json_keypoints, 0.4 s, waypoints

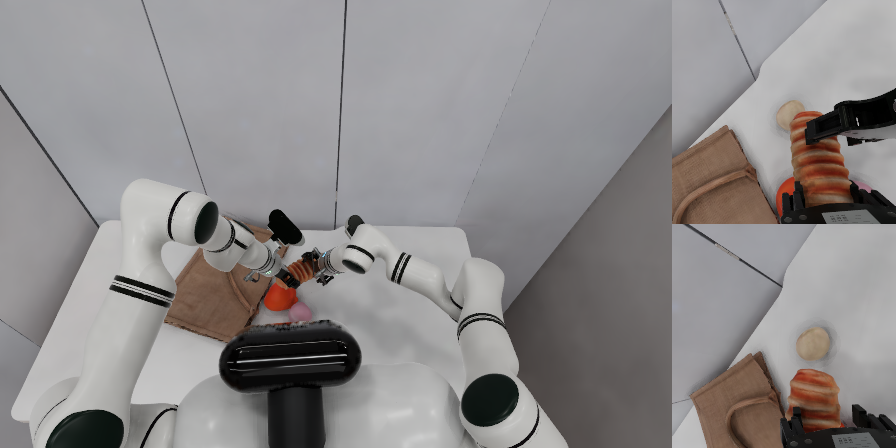R 456 -2 133, 41 30 -86, -62 -60 -50, 59. L 432 61 144, 34 -23 -91, -75 -65 -11, 48. Camera -95 -26 1018, 62 -3 -78, -2 -100 3
{"right": {"points": [407.2, -38.0, 236.2, 480.8, 21.5, 152.7, 431.8, -25.6, 113.0]}, "left": {"points": [391.8, 89.3, 253.4, 406.4, 39.3, 140.1, 457.5, 83.1, 147.6]}}

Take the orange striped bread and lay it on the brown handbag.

{"right": {"points": [406.0, -38.9, 234.4, 478.7, 21.5, 150.5, 429.2, -26.3, 110.8]}, "left": {"points": [399.8, 117.9, 239.5, 443.8, 85.2, 128.4, 464.9, 142.3, 137.0]}}
